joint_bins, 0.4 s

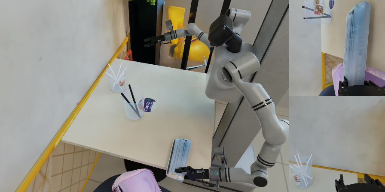R joints 9 114 -57 -86 -110 -52 122, 510 -326 199, 92 26 -30, 27 -96 -1, 64. L joints 41 -83 128 50 155 -66 -114, 125 480 49, 91 4 -41, -41 0 -91, 38. Camera 166 910 963, 20 -67 -71, -96 -28 0

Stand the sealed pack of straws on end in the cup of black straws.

128 128 128 128 128 128 128 255 135 138 117 146 136 108 157 79
